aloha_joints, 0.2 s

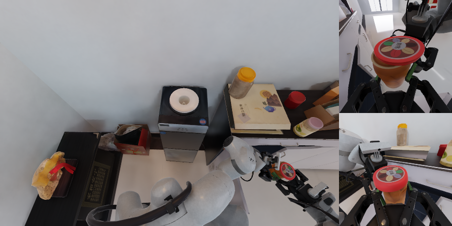R joints 0 -46 -91 -136 32 103 -118, 196 -564 467, 89 43 -13, 44 -90 0, 71. L joints -89 29 25 -99 -96 131 115, 190 -568 425, -39 -80 -46, -90 44 0, 75. Camera 75 -20 1305, 51 1 -86, -4 -100 -4
[-1.551, 0.504, 0.437, -1.721, -1.675, 2.282, 2.013, 0.88, 0.006, -0.801, -1.593, -2.381, 0.560, 1.803, -2.064, 0.83]

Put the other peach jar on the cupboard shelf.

[-1.551, 0.505, 0.437, -1.720, -1.675, 2.279, 2.013, 0.40, 0.008, -0.803, -1.591, -2.376, 0.558, 1.804, -2.063, 0.35]
